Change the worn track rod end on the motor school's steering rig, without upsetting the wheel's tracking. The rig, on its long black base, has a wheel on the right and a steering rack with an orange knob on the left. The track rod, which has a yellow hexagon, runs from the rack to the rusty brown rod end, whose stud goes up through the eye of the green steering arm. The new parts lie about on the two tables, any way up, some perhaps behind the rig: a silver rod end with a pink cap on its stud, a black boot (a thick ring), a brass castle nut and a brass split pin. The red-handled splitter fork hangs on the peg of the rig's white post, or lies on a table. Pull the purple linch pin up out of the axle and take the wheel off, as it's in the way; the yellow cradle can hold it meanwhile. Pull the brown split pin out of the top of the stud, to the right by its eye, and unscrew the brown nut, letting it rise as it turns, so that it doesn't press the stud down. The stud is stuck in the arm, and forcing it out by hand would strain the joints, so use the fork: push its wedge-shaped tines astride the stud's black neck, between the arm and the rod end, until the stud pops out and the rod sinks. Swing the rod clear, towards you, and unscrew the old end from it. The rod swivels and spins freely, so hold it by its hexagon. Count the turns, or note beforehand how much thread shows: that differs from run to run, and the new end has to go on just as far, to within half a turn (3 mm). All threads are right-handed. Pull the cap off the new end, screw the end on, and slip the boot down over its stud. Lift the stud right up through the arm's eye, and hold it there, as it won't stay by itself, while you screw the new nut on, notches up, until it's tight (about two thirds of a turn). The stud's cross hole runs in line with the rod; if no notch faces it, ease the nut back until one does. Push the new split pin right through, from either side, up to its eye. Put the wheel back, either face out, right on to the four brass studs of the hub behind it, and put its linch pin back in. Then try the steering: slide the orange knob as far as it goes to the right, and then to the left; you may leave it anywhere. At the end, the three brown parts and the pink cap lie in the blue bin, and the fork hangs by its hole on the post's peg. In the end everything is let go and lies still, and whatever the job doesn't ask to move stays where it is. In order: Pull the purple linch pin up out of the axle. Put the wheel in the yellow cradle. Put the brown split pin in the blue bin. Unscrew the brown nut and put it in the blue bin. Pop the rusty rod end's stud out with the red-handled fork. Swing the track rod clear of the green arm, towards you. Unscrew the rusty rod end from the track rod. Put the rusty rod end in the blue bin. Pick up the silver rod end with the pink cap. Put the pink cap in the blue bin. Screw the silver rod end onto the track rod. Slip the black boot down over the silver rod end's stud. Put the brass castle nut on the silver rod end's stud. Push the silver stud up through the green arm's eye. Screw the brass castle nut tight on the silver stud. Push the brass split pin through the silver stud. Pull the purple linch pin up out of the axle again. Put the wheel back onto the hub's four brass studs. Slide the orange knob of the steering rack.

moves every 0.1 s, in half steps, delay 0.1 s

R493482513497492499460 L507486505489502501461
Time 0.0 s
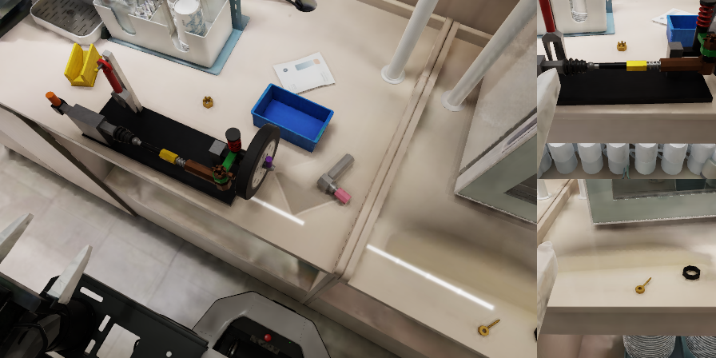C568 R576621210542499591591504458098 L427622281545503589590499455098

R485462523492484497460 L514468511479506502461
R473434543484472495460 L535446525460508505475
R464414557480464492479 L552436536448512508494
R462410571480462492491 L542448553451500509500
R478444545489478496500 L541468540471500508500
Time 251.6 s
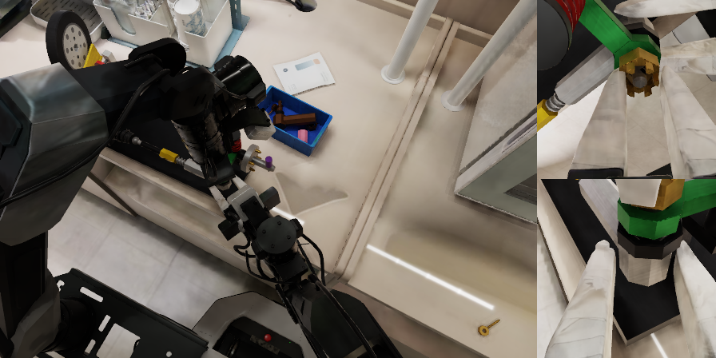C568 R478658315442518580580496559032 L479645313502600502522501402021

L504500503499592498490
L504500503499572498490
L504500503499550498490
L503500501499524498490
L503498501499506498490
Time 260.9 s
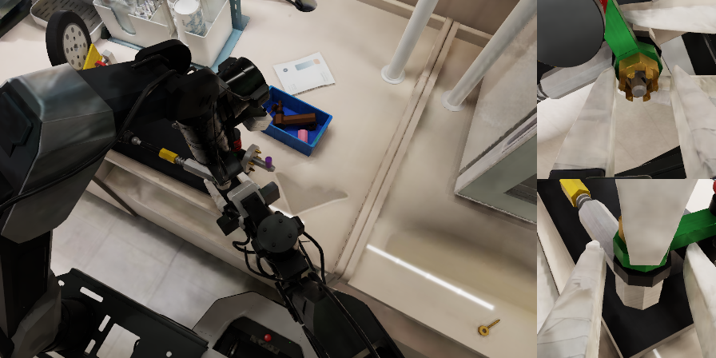C568 R478652317443514581581496558044 L479646314501600502558501418034

R498536492493498495500
R498534492493498495500
R498532492494498496500
R497532490492498497500 L500496500
R500530491492498497500 L501494502
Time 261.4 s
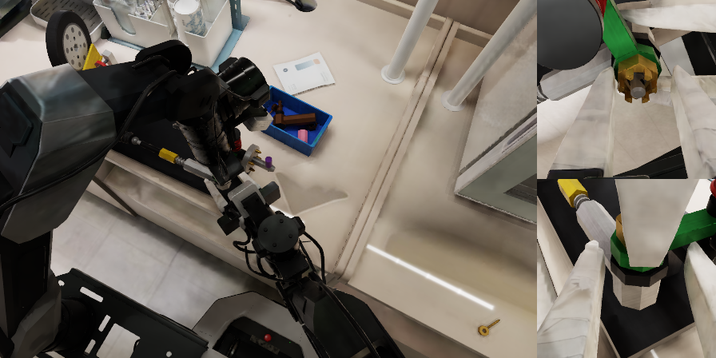C568 R478652317443513581581495558044 L479646313501600501558500418034

R514520470494498496500 L499468503
R527512452494498496500 L499442503
R527504457 L500452504
R520494472 L503472505
R535504471494510501536 L497490504505480493540
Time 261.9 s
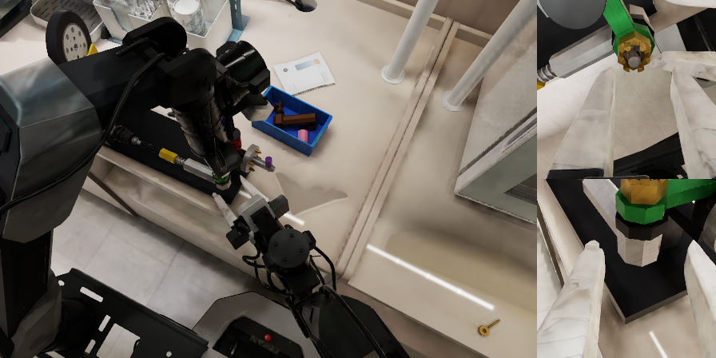C568 R482654310442516580581496559044 L479638313501600501558500418034

R556512465486522503536 L493494504512460487540
R584514453478534505523 L487492502516448483532
R597510444475538504505 L487490500517444480512
R603510439475540504500 L487492500515444477500
R606510439476542506500 L487494500514444475500
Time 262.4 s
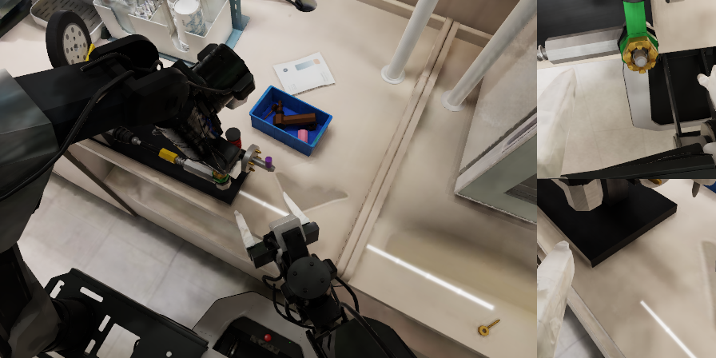C568 R502655300465528590594507534079 L478636314513598516588497452078

R605514438478542505500 L487494500511444474500
R605514438478542505500 L487496500511446472500
R605514438479542504500 L486496503510446470500
R606512439481544503500 L487494500508448467500
R605512438481544503500 L487494500507448465500
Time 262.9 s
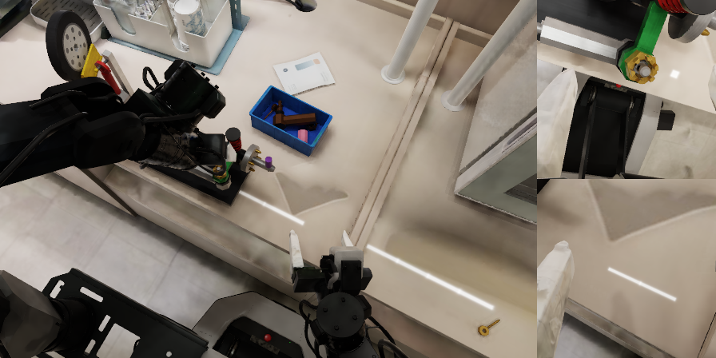C568 R528657287498541591599515495079 L476635315525591534597474500078

R605512438481542503500 L487494500506448463500
R605510438483544502500 L487496502505450462500
R607512437485544501500 L488496499504454460500
R605512438486544498500 L488498499502464468500
R607512437487544497500 L490498498502474477500
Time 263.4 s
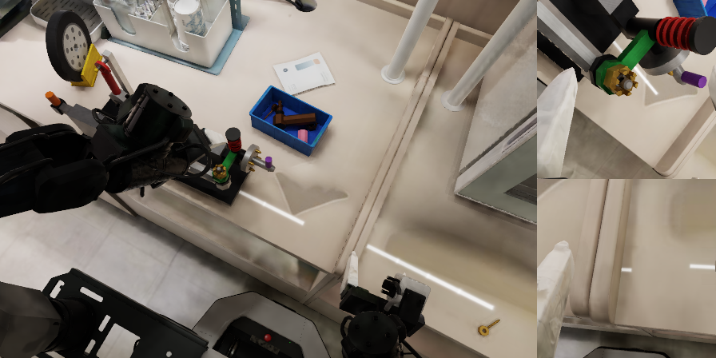C568 R553659273530552580589514457079 L473634316535579550575444536078

R603510439488544499500 L496500500501486488500
R605510438488544499500
R608508438489544496500
R607508437491544496500
R606512435492542493500
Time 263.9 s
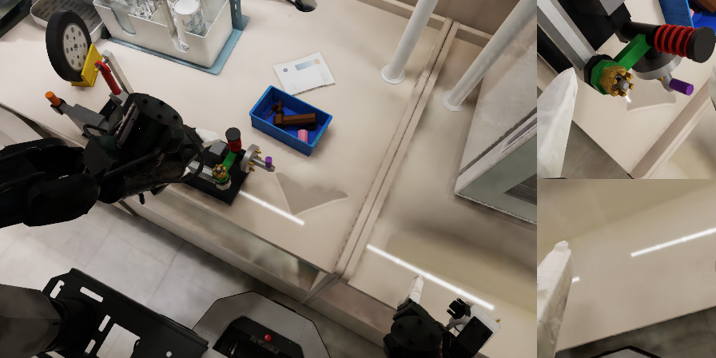C568 R579661259557557559567509427079 L473634316536577552569440541078

R604512436492542493500
R588512444493536495500
R573510454494530496500
R539508471496516497500
R514504488497506499500
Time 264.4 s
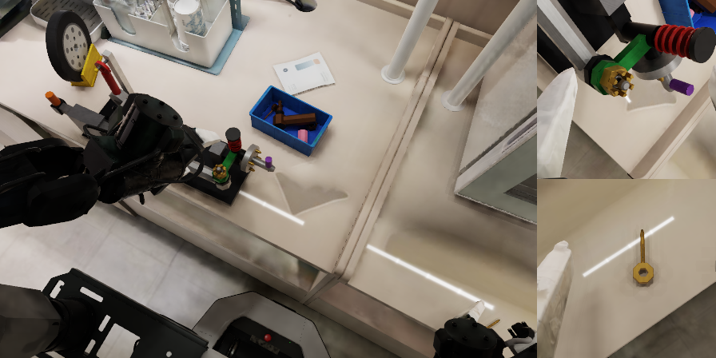C568 R599662248573556539545504411079 L473634316536577552569440541078

R502504495
R500502496
R498502496
hold
hold
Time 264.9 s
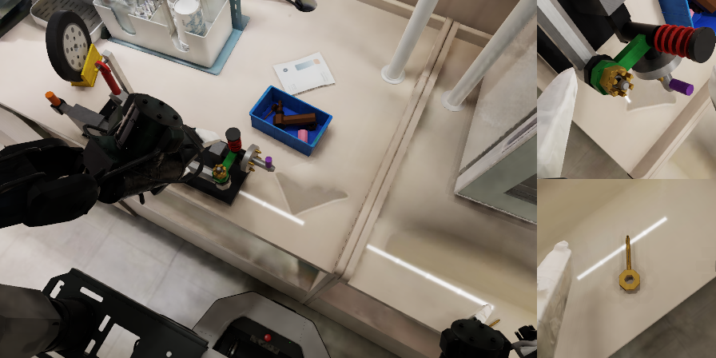C568 R599663247573556539545502411079 L473634316536577552569440541078

hold
hold
R491514500499498498460
R481526503499496498460
R480540501497496499470
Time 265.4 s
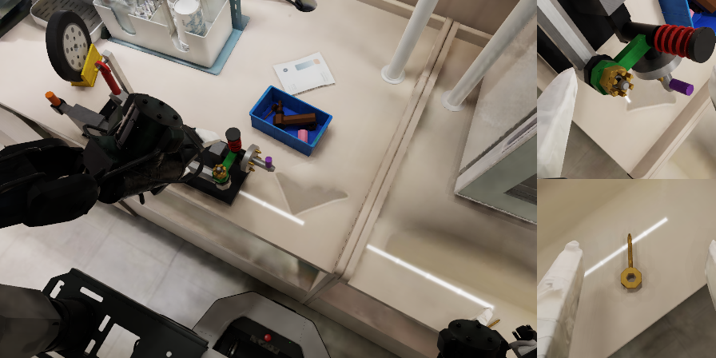C568 R597665248573556540546502411047 L473634316536577552569440541078

R486544503497496499489
R499540503
R508534503
R510524502
R509518500
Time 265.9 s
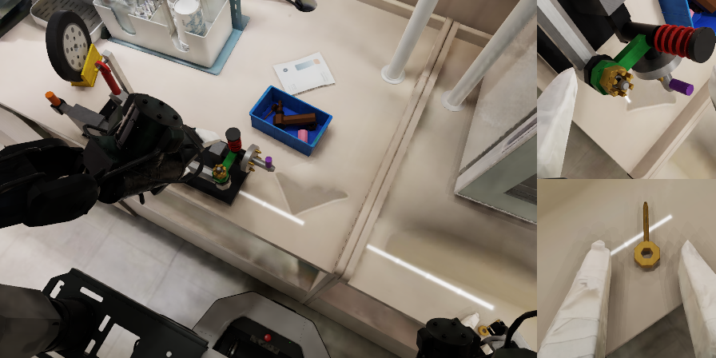C568 R596673249572555541548501413037 L473634316536577552569440541078

R504508500498500501464
R503506496498500501464
R499506498498500501477
R497506499498500501486
R499504498498500501486
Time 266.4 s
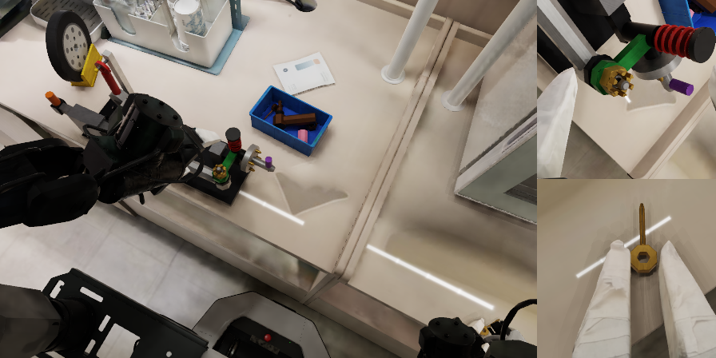C568 R597673249573555541548501412015 L473634316536577552569440541078

R501506497498500501486
R499506498
R497504499
R497504499
R499504498
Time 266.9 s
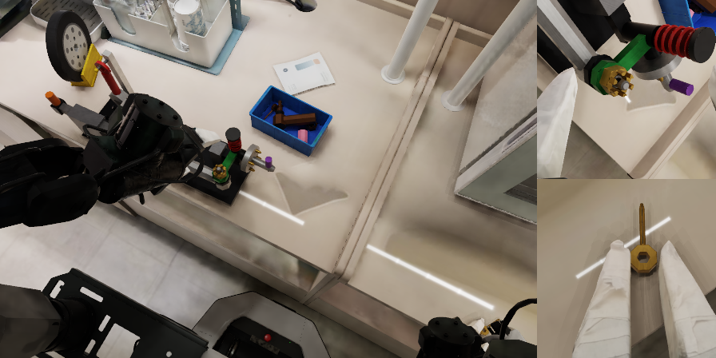C568 R597673250573555541548502412015 L473634316536577552569440541078

R499504498
R499504498
R497504499
R497504499
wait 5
R500488500
R499472503
R486450512497492504490
R472430525499486503490
R439432551499468507490
R408448567493452513490
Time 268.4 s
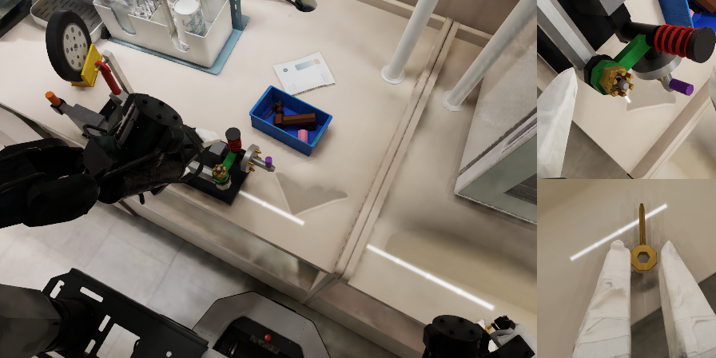C568 R591667251565563543558497418015 L473634316536577552569440541078

R395458571491444513490
R396456573495442512490
R398456572496442511490
R398456572498442510490
R398458572502440508490
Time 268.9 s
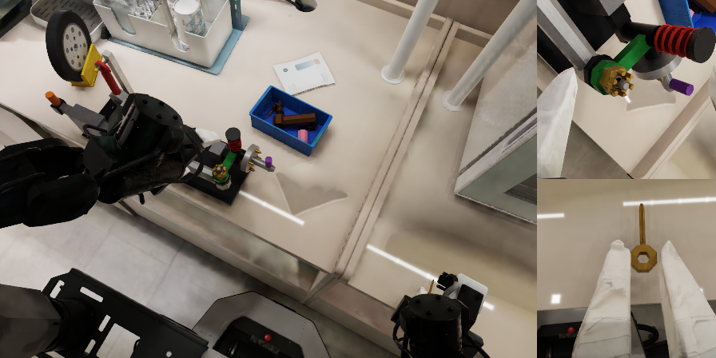C568 R564662266528576559591498458015 L473634316536577552569440541078

R398460572504440507490
R397460570506440508490
R397462570506438508490
R397462570508438507490
R398460572513440507490
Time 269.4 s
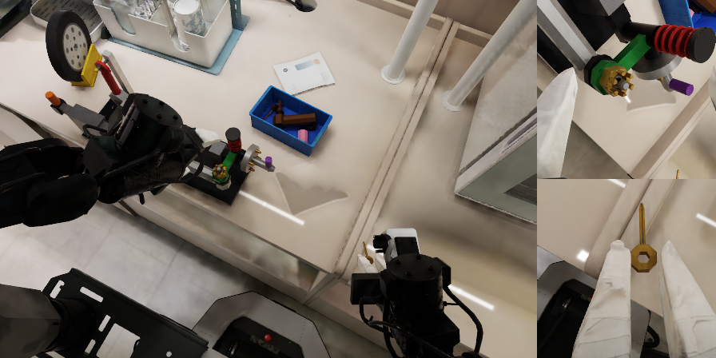C568 R538656281486577562599507514015 L473634316536577552569440541078

R399460574515440508490
R399462574517440507490
R399462574520442508490
R396462573522440511490
R396462573524440512490
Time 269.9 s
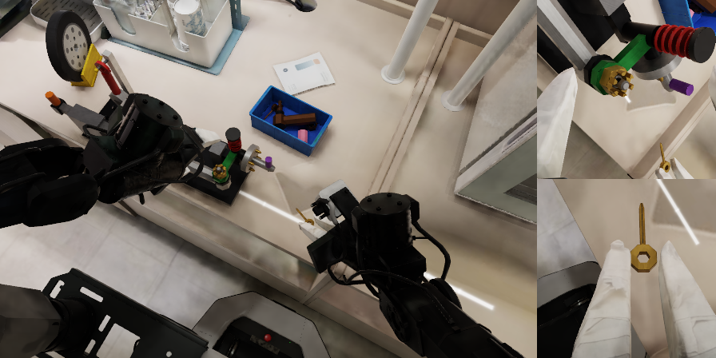C568 R512650296447568551576511564015 L473634316536577552569440541078

R399462574526442511490
R412464565525452510490
R423466557523462511490
R458474537516480505490
R484480522510494502490
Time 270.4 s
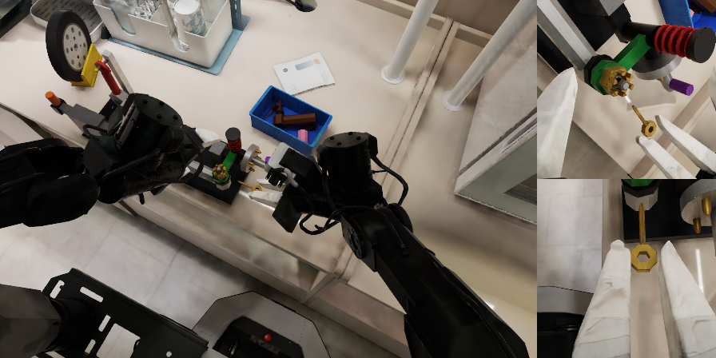C568 R492646308425556534545506589015 L473634316536577552569440541078

R498482510506500499490
R500480509509502500490
R500482509509502500490
R501484506506502499490
R501488506
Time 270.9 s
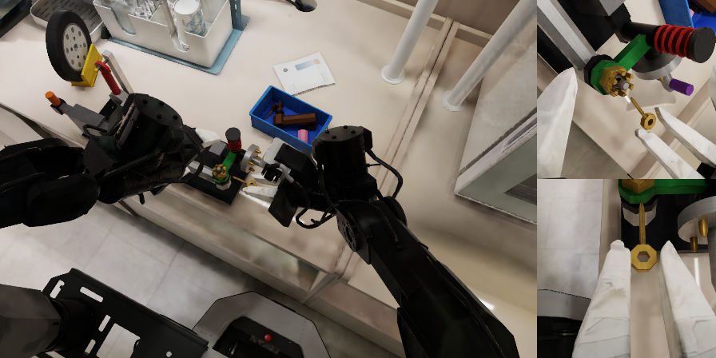C568 R492645308425556535545505589015 L473634316536577552569440541078

R502492504
R501494502
hold
hold
hold
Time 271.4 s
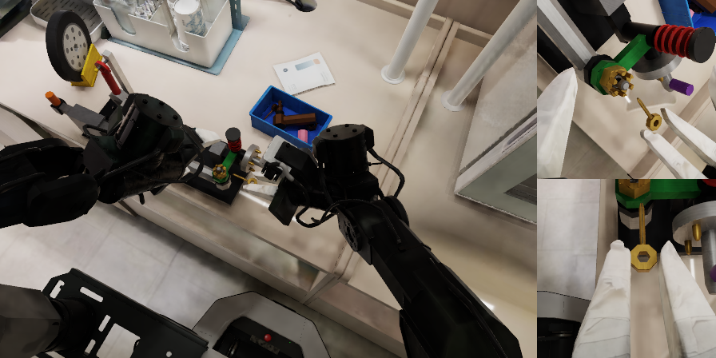C568 R492644309425556536545504589015 L473634316536577552569440541078

hold
R497502499
R496504500502500499490
R489504501504498500490
R486504498504496500490
R486502498
R490504498502498499490
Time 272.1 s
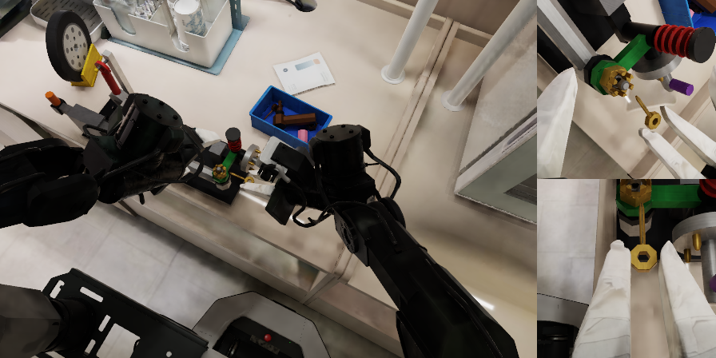C568 R490644309425555536544501590015 L473634316536577552569440541078

R496506500
R497504499
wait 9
R498500501
R497498504
R495498503
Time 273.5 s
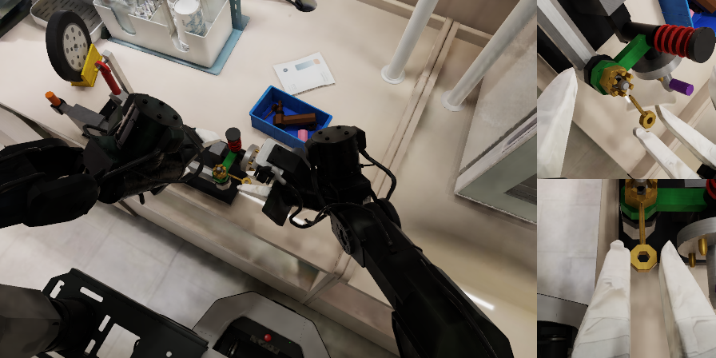C568 R489644309425555536543500590015 L473634316536577552569440541078

R493500504
R491498505
R489500505
R489498505
R489500505
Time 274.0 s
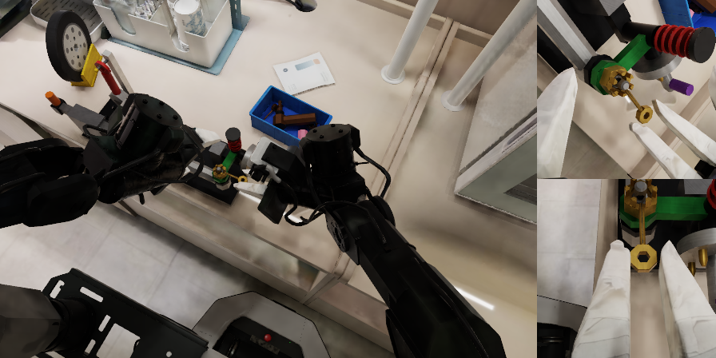C568 R487644310425555536543499590015 L473634316536577552569440541078

R488500506
R486500507
R488500506
R491500505
R496500502
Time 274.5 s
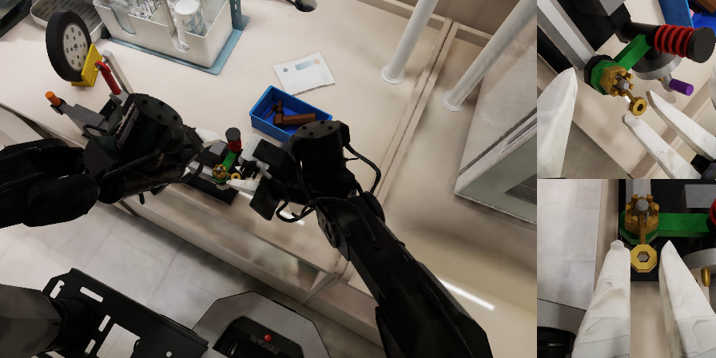C568 R484644311424554536543499590015 L473634316536577552569440541078

hold
hold
hold
R496500502
R495500503
R489500505
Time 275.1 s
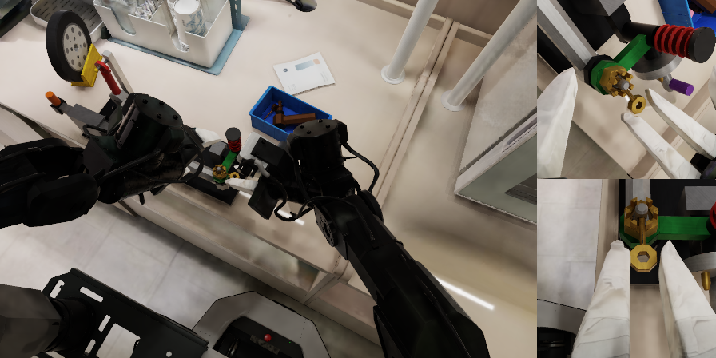C568 R484644312425555536543500590015 L473634316536577552569440541078

R486500507
R488500506
R491500505
R495500503
R496500502
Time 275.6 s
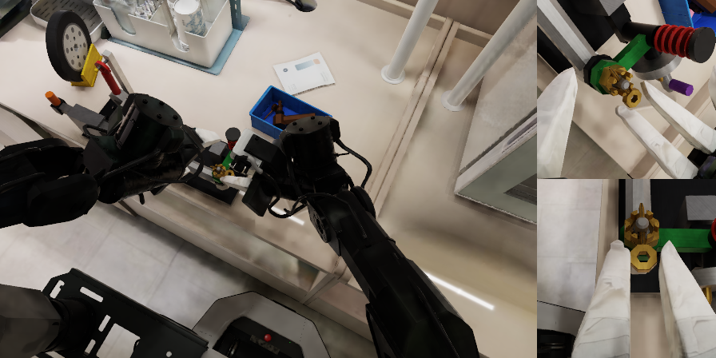C568 R482644313425555536543500590015 L473634316536577552569440541078

hold
hold
hold
R497500499501500502514 L465500502504504507491
R497500499500500500513 L434502502505510515491
R500498500500500500511 L405502521507510519494
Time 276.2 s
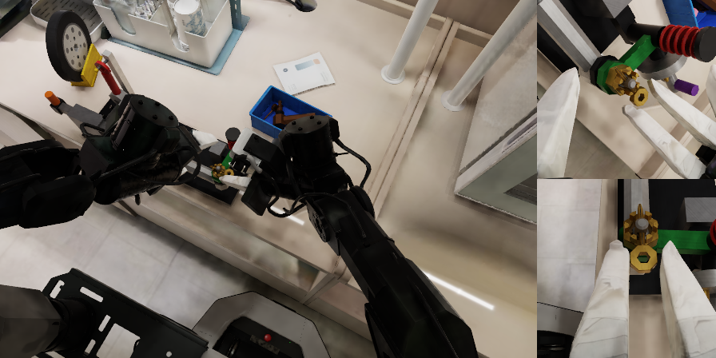C568 R481644313424554537543500590026 L468634316534578553574443535071

R507498501 L399504540508510521500
R526488494 L396504555508508521500
R540480482 L398504561505508520500
R547474478 L398504565505506520500
R547472483 L400504569508506521500
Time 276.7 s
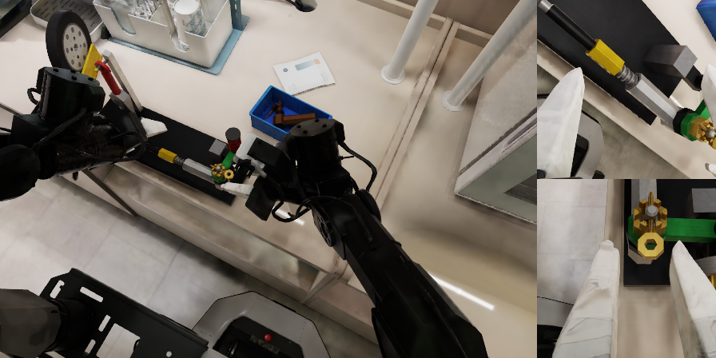C568 R486642310425555536543500590027 L444634328526580555588457521070

R539476493501502502518 L403504569508508521500
R532478502501502502518 L404504571507508519500
R556482518500508500511 L406504575507508519500
R584488529500512500500 L406506575507508519500
R587510530501512502500 L410506575505508520500
